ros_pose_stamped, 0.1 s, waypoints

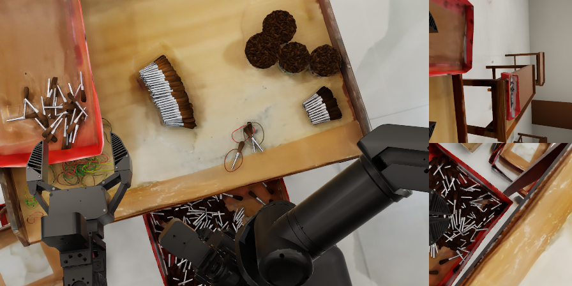R 245 110 -20, 22 22 -95, 64 -77 -3, 3. L 476 233 225, 95 -13 -28, -14 -99 -2, 94. Camera 371 64 1062, 4 -2 -100, -26 -97 1
right_pose: {position: {x: 0.2446, y: 0.1099, z: -0.0197}, orientation: {x: -0.929, y: -0.335, z: -0.141, w: 0.065}}
right_gripper: {position: 0.0033}
left_pose: {position: {x: 0.4765, y: 0.2332, z: 0.2254}, orientation: {x: 0.798, y: -0.063, z: 0.598, w: 0.036}}
left_gripper: {position: 0.0944}

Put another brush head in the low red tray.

right_pose: {position: {x: 0.2382, y: 0.1074, z: -0.0852}, orientation: {x: -0.877, y: -0.451, z: -0.146, w: 0.080}}
right_gripper: {position: 0.0009}
